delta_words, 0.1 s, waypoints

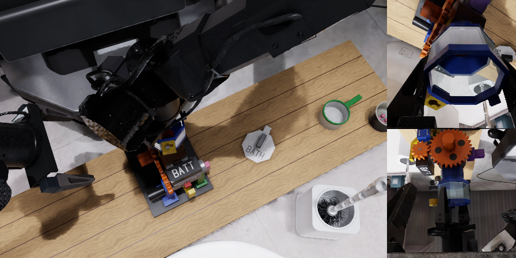R -180 534 170, 57 79 23, -40 2 92, 100. L -48 559 212, 0 100 -5, 56 4 83, 64. Camera 912, 0 94 35, 100 0 0

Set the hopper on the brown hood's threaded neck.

R right 0 tipaway 0 open 1 L right 1 down 1 cw 8 tipright 1 close 41
